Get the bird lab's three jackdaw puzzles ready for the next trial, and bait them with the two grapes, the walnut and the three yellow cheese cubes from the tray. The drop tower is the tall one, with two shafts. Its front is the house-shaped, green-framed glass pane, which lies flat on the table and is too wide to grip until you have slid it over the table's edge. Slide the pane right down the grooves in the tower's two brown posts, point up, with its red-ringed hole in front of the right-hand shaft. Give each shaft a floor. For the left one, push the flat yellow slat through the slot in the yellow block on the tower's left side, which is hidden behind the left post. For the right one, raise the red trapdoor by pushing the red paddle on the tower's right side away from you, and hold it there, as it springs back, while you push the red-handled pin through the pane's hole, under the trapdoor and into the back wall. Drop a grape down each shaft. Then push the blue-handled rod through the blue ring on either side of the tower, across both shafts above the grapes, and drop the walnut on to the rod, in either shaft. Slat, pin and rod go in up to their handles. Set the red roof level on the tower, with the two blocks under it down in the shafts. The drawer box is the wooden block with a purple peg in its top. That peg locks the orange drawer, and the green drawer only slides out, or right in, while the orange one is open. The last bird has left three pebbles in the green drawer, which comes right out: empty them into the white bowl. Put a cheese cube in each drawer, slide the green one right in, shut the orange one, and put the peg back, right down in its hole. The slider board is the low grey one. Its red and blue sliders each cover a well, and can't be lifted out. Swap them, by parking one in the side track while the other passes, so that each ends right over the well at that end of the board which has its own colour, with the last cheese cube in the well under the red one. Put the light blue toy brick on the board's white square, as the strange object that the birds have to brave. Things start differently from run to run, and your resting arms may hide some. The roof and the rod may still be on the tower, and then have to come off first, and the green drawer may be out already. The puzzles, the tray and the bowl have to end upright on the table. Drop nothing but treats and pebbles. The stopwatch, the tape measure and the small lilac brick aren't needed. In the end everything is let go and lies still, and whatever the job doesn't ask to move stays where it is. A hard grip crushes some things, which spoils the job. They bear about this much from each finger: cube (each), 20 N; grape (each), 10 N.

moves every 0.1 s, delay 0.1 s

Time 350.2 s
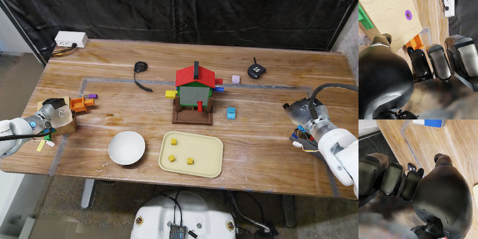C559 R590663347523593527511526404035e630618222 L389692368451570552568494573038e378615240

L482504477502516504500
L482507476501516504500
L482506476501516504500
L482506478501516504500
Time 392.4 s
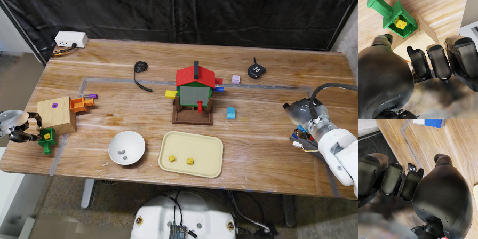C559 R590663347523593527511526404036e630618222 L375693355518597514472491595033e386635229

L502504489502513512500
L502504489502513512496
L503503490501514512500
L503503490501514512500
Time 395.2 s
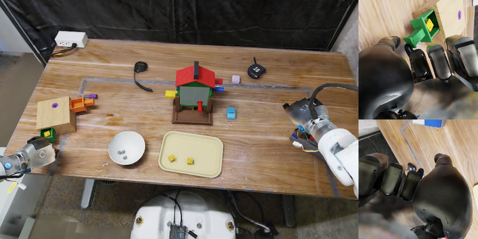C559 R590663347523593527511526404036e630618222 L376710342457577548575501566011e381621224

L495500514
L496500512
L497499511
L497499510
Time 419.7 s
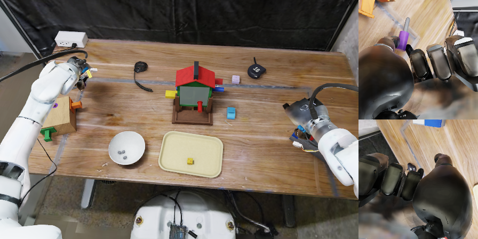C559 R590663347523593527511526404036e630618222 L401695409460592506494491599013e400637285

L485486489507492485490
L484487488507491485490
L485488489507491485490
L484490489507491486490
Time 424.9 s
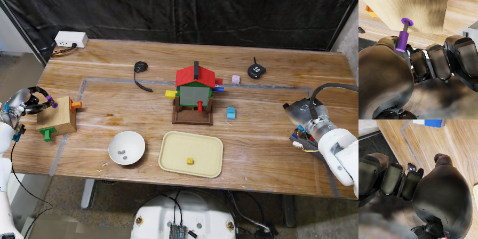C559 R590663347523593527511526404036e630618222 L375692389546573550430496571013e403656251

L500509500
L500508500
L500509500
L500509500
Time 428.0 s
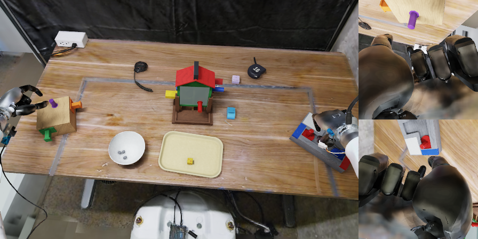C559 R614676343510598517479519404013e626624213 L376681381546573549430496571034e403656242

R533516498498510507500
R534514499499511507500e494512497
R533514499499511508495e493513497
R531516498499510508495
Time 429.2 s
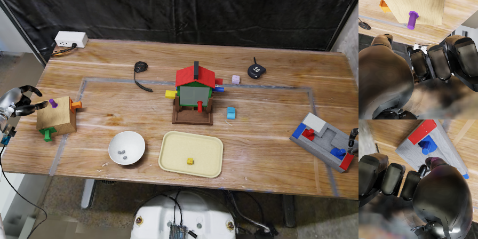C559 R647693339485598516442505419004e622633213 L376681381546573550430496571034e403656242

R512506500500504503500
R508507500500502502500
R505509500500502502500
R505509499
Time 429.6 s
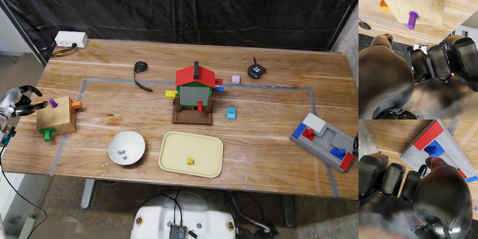C559 R651696339482597517437502422004e621634214 L376681381546573550430496571034e403656242

R504508500500502501500
R504507500
R504507500500501502500
R504507500
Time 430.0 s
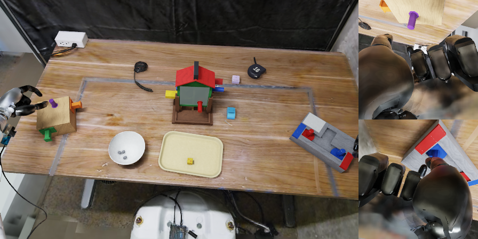C559 R653699339481597517435501424004e621635215 L376681381546573550430496571034e403656242

R503505500500501501500
R501503500
hold
hold
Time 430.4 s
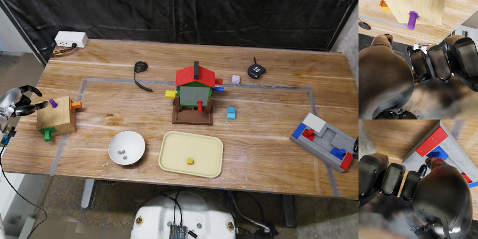C559 R654700339480596517435500424004e621636215 L376681381546573550430496571034e403656242

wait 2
R498513501
R497525502
R492526503
R489519506
R482508514
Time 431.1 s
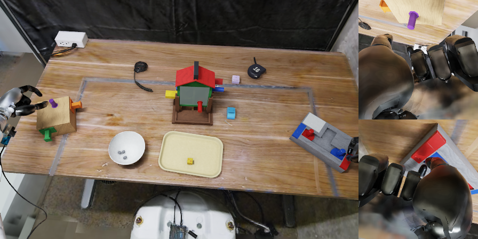C559 R652708340480596517435500424004e620638217 L376681381546573550430496571034e403656242

R476502519
R470498523
R469498524
R476499518
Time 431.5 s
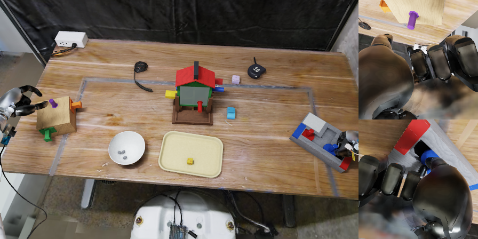C559 R644710347480596517434500425004e620640222 L376681381546573550430496571034e403656242

R483499513
R494498503500500500520
R501496496500500500520
R499496500500500499514
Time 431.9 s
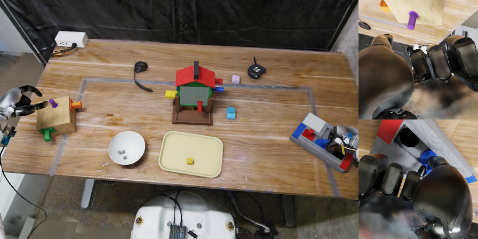C559 R640709351480596518434500425016e619642226 L376681381546573550430496571034e403656242

R493498507500500500506
R499499517
R510498521
R512498515
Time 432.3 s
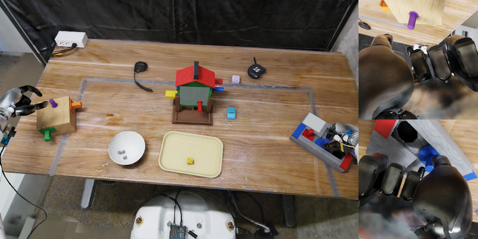C559 R640709354480596517434500425025e620642228 L376681381546573550430496571034e403656242

R510498513
R509500512
R510499512
R508498510
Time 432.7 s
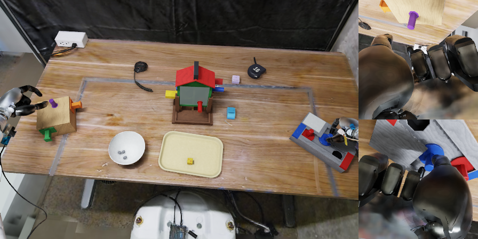C559 R644708359480596518434500425025e621641233 L376681381546573550430496571034e403656242

R505499507
R505499506
R505500506
R505499506
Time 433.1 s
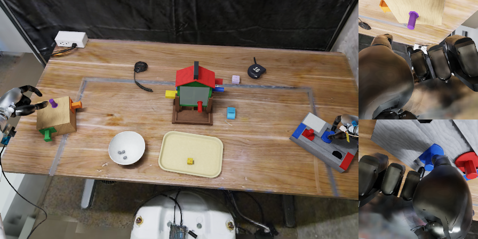C559 R646708362480596518434500425025e621641237 L376681381546573550430496571034e403656242

R505499506
R504499505
R502499503
hold
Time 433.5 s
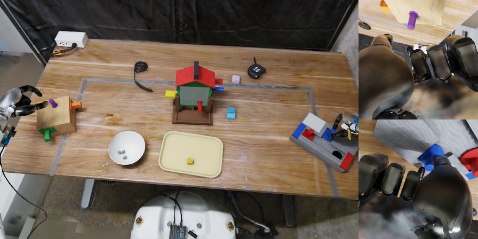C559 R648708363480596518434500425025e621641239 L376681381546573550430496571034e403656242

hold
hold
R498485499
R496471497
R485473495501498499500
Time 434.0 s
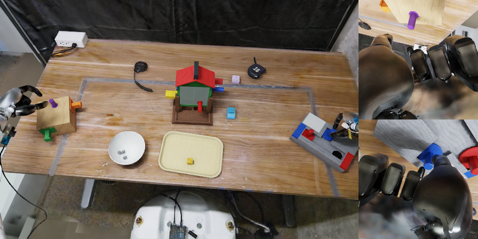C559 R647705363479596517434499425025e622640238 L376681381546573550430496571034e403656242

R474484493501496500500
R465497490500495501500
R465500490500495500500
R465501489500495500500
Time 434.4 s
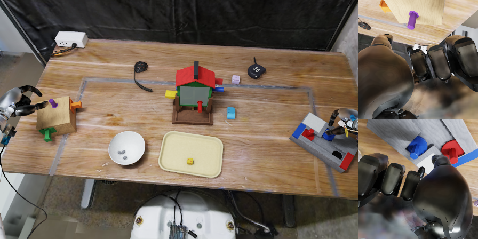C559 R637699361479596517438501422025e622639234 L376681381546573550430496571034e403656242

R464501490500495501500
R464502490500495501500
R464502490500495501500
R463503489499495501505
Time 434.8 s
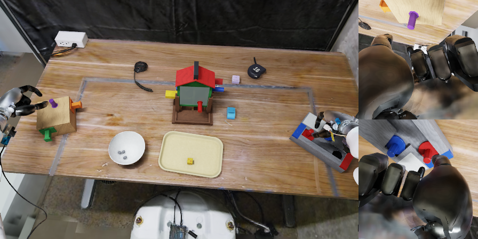C559 R624699359477596517443501418025e621640230 L376681381546573550430496571034e403656242

R464502489499495501505e500498494
R463501490500494501500
R464502490500494500500
R464502489500495500500
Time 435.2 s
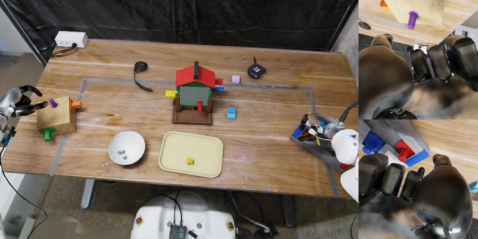C559 R610699356475596515449500414029e621641228 L376681381546573550430496571034e403656242

R463502489500495501500
R462502489500495501500
R463502489499495501500
R462502489499495501500
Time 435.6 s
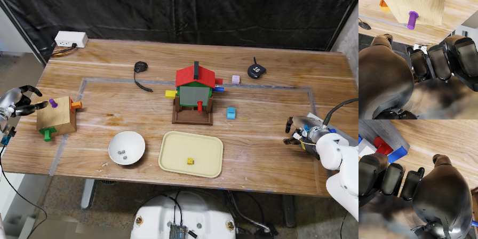C559 R596699353474596514455500411029e620642227 L376681381546573550430496571034e403656242

R463501491500495501500
R463500491500494501505
R463500491500494501505
R463500491501495501500
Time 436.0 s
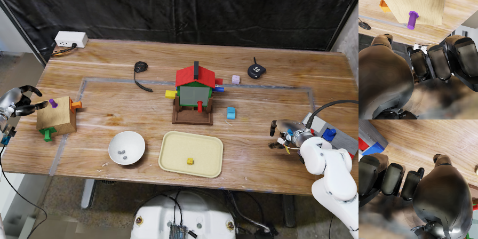C559 R582700350472595511461500408032e619643228 L376681381546573550430496571034e403656242

R463500491500495501500
R462500490500495501500
R462499491500494501500
R461500490500494502500
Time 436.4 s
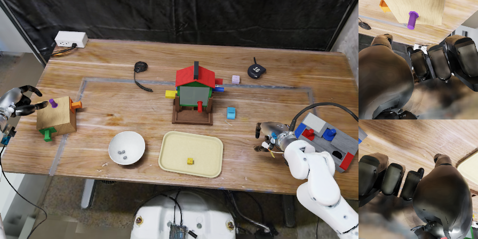C559 R568700347471595510467500406033e617645230 L376681381546573550430496571034e403656242

R463500491500495502500
R463500491500495501500
R462499491500495501500
R461499491500495502500
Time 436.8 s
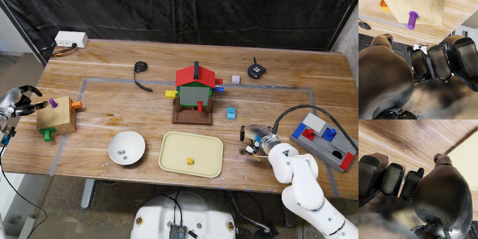C559 R555700345470595508473500404033e615648233 L376681381546573550430496571034e403656242

R461500491500494502500
R462500490500494501505e491509512
R463499490500495501505e490509513
R462499490500495501500
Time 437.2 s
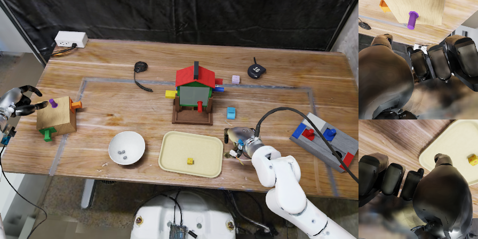C559 R541701342468595507480500402036e611653237 L376681381546573550430496571034e403656242

R461499490500494501500
R461500490500494502500
R463500491500495502500
R478501494
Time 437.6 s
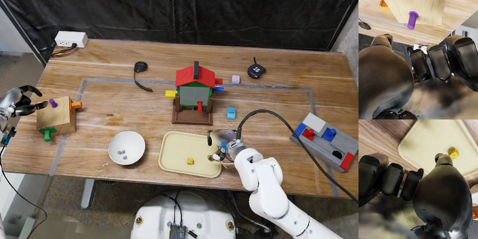C559 R526700339467594505487501401037e606657242 L376681381546573550430496571034e403656242

R480501495500497501500
R480501496
R478501494500497500500
R486501495
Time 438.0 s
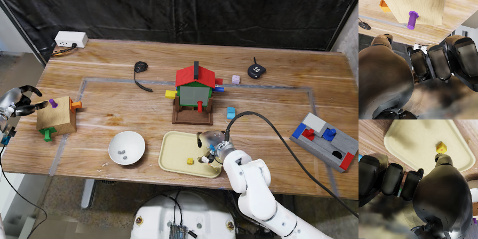C559 R517701337466594504491501400037e601660244 L376681381546573550430496571034e403656242

R492505498
R494509499
R495510499
R496508498
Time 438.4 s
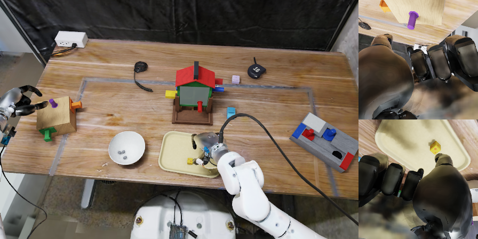C559 R514703337466594504492501400037e599662244 L376681381546573550430496571034e403656242

R496507498499499500500
R496508498
R497508499
R497506499
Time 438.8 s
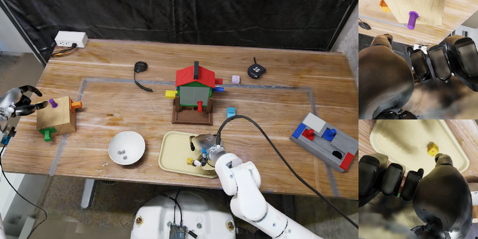C559 R513705337466594503493500400037e598662244 L376681381546573550430496571034e403656242

R498503498
R499501499
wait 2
R498509499
R497517499
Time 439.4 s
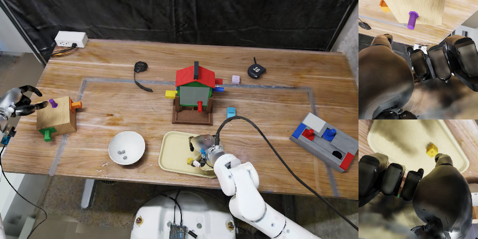C559 R512707337466594503493501400037e597662244 L376681381546573550430496571034e403656242

R497518497
R498515497
R498512498
R498511498
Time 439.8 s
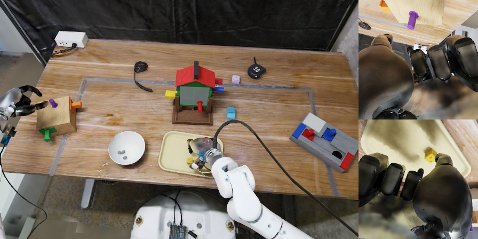C559 R511712337466594503493501400037e596663243 L376681381546573550430496571034e403656242

R498509498
R498509499
R499506499
R499506498
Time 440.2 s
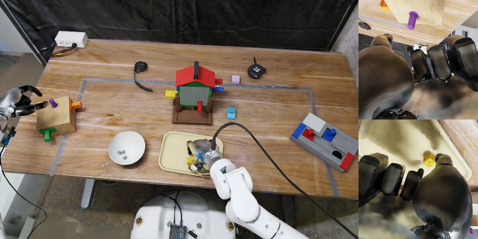C559 R511716337466594503493501400037e595664242 L376681381546573550430496571034e403656242

R498507499
R499506498
R499503498500500501493
R500501499500500501493
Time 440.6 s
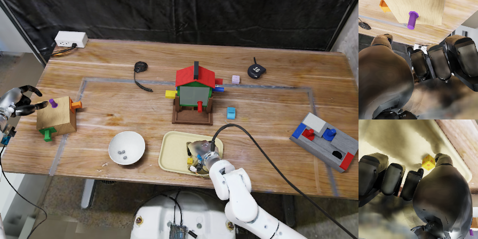C559 R510717337466594503493501400037e595664242 L376681381546573550430496571034e403656242

R501501499500500500487
R502500501500500499487
R501500500500500500493
hold
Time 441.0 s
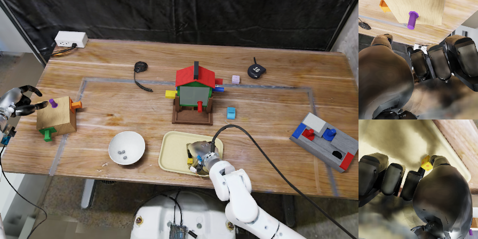C559 R510718337465594503493500400019e595664241 L376681381546573550430496571034e403656242

hold
hold
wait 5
R500485500
R500470500
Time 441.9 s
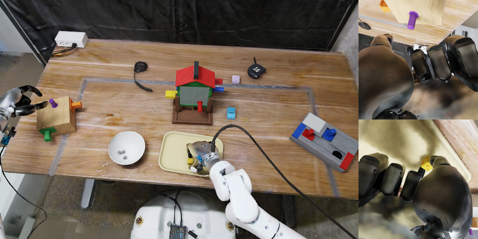C559 R510717336465594502493500400018e596664241 L376681381546573550430496571034e403656242

R511467505501502500500
R523473507501503500500
R533485506501505500500
R536494504501505500500
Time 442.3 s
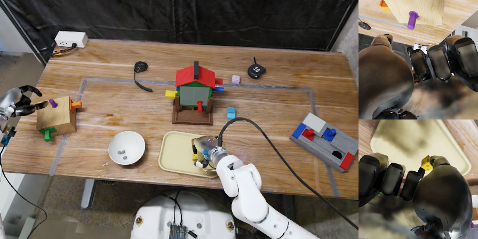C559 R516707337465594503490500400018e600661242 L376681381546573550430496571034e403656242

R538499503500505500500
R539499504500505500500
R540498505501506499500
R539498504501506499500
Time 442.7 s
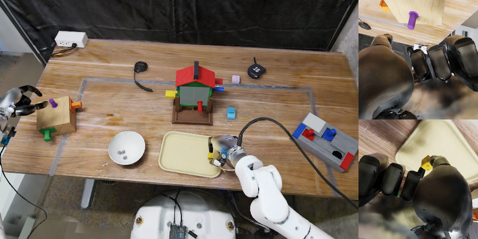C559 R530706337465594506484500401018e608655237 L376681381546573550430496571034e403656242

R538498503500505500500
R539498503500505499500
R540498504501506499500
R539499504500505500500
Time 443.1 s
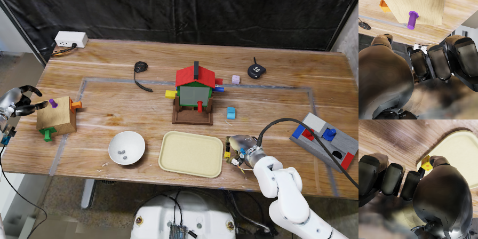C559 R545705338466594508477500403018e614649231 L376681381546573550430496571034e403656242

R540499503500505499500
R542498505501506498500
R540500503500506499500
R541501503500506499500
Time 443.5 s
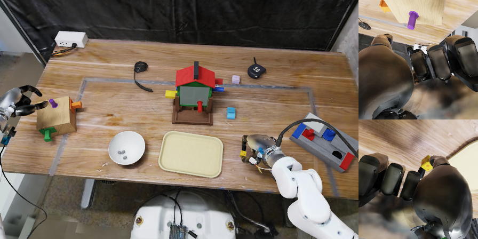C559 R561705338466593511470500405018e619642224 L376681381546573550430496571034e403656242

R542500504500506499500
R541500503500505499500
R541499504500505499500
R542500503500506500500
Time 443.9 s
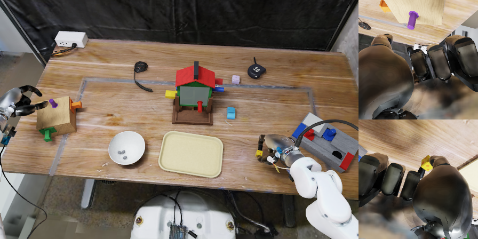C559 R574704339467594513465500407018e620638219 L376681381546573550430496571034e403656242

R542499504500506500500
R542500503500506499500
R541499504500506499500
R540500503500506500500
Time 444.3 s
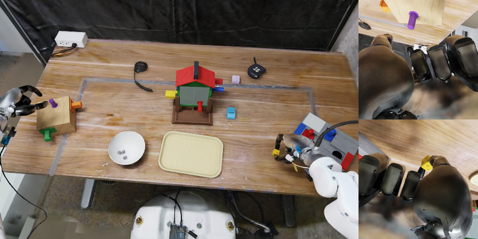C559 R589704340468594515458500409018e620636214 L376681381546573550430496571034e403656242

R541499503500506500500
R541499503500506499500e503494496
R541499503500506499500e503494497
R540500503500505499500
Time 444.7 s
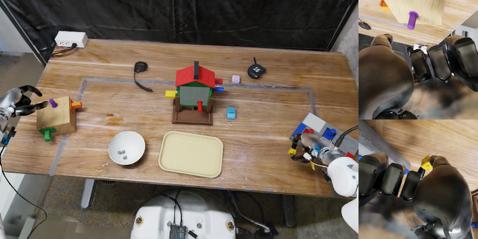C559 R604703340469594517452500413018e620635212 L376681381546573550430496571034e403656242

R540500503500506500500
R541499503500506500500
R541499503500506500500
R541499503500506500500
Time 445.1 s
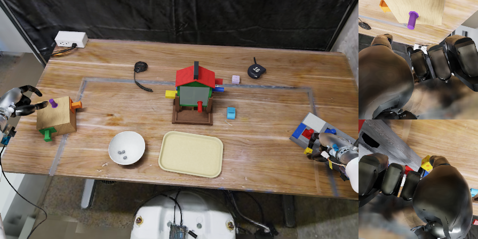C559 R618703341471594519446500416018e621634211 L376681381546573550430496571034e403656242

R540499503500506500500
R540498504500506499500
R539498504500505499500
R538498504500505500500
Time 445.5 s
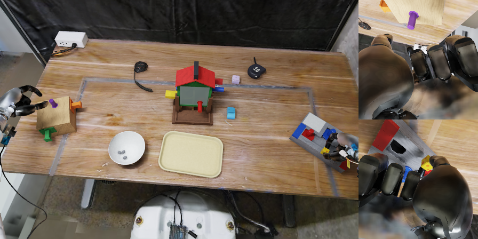C559 R633703341472594521440500420018e621633212 L376681381546573550430496571034e403656242

R525498503500504500500
R522499503500503500500
R521501503500503500500
R524502502500504500500
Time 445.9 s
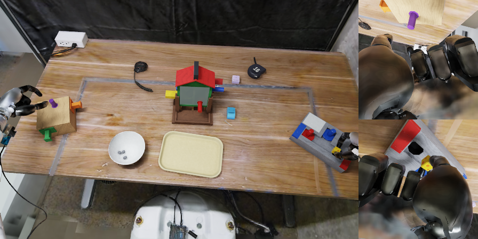C559 R644703341473594522436499423018e622633214 L376681381546573550430496571034e403656242

R516501502
R509504502
R504507502
R502510500
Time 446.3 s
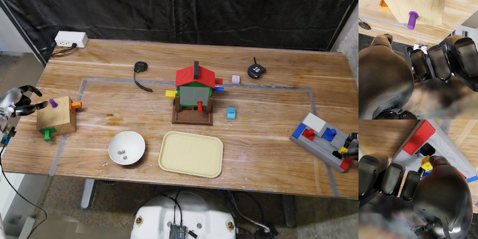C559 R649704342474594523434500425018e622633215 L376681381546573550430496571034e403656242

R502510500
R502509500
R501508500
R501508500
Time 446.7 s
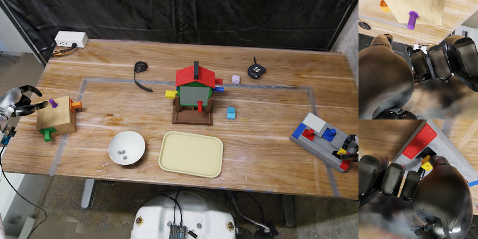C559 R649707342473594523434500425018e622634216 L376681381546573550430496571034e403656242

R501506500
R501504500
hold
hold
